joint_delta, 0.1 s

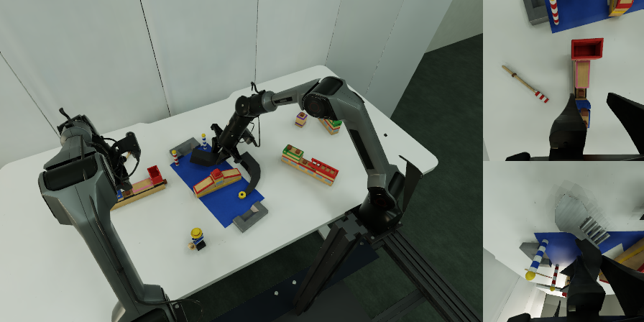R joints 25 132 -91 35 40 83, 420 -26 41, 10 48 -87, -99 -7 -16, 33. L joints 1 122 -93 -11 64 95, 425 268 104, 0 -18 -98, -100 0 0, 57. Camera -179 207 804, 55 -30 -78, -48 -88 0

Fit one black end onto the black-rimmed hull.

R500494501494499500467 L500500500500500500501
